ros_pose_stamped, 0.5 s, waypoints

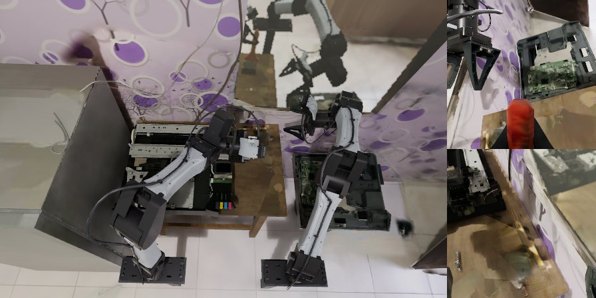R 510 -236 160, 29 86 -42, 94 -33 -2, 98. L 350 -106 220, 20 -87 -45, -88 5 -48, 10. Camera -88 22 994, 49 -1 -87, 2 -100 2
right_pose: {position: {x: 0.5103, y: -0.2359, z: 0.1596}, orientation: {x: -0.691, y: -0.484, z: -0.434, w: 0.317}}
right_gripper: {position: 0.0977}
left_pose: {position: {x: 0.3496, y: -0.1056, z: 0.2198}, orientation: {x: 0.490, y: -0.697, z: 0.484, w: 0.199}}
left_gripper: {position: 0.0101}

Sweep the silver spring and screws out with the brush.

right_pose: {position: {x: 0.5104, y: -0.2360, z: 0.1596}, orientation: {x: -0.691, y: -0.484, z: -0.434, w: 0.317}}
right_gripper: {position: 0.0982}
left_pose: {position: {x: 0.3090, y: -0.0445, z: 0.2434}, orientation: {x: 0.398, y: -0.737, z: 0.546, w: 0.007}}
left_gripper: {position: 0.0000}
